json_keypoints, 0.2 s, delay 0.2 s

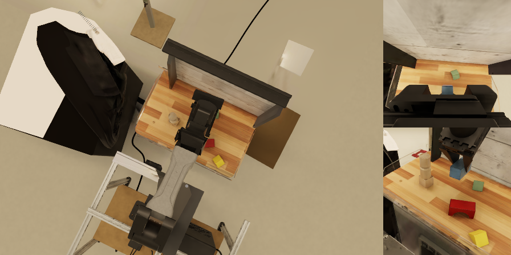R 373 14 90, 52 4 -85, 8 -100 0, 26. Camera 243 -15 1251, 9 4 -100, 43 -90 0
{"arm": {"points": [310.3, 8.7, 192.3, 370.9, 36.4, 90.0, 374.8, -9.0, 90.1]}}

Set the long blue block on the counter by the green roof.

{"arm": {"points": [320.7, 3.8, 135.7, 384.6, 31.0, 37.4, 389.7, 11.7, 37.4]}}
